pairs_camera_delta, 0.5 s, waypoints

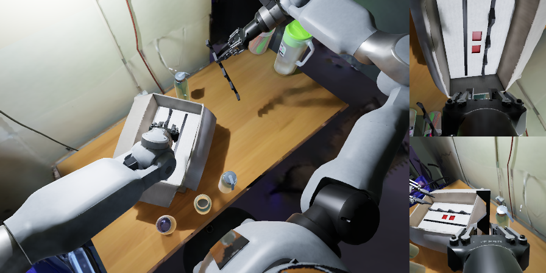R 51 -289 774, -73 41 54, -4 -82 57, 27. L -129 -42 748, -4 -31 95, -97 -23 -11, 33. Camera 963, 0 -39 -92

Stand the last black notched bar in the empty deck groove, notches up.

R: position x=-8 y=+9 z=-41 rotation rx=-13.5 ry=-9.7 rz=+8.7 grip=-27 | L: position x=+15 y=-3 z=-11 rotation rx=+5.1 ry=+2.0 rz=+0.0 grip=+1
